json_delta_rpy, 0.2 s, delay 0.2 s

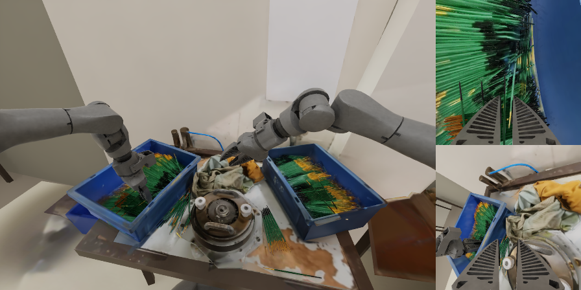R 400 -15 246, 39 54 -75, 8 -83 -56, 36. L 393 316 45, 11 -9 -99, -60 -80 1, 21. Base. Camera -116 26 636, 85 -1 -53, 0 -100 2

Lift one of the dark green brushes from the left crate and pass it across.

{"left": {"position": {"x": 1.7, "y": -0.1, "z": -0.6}, "rotation": {"roll": -0.1, "pitch": -0.1, "yaw": 0.1}}}
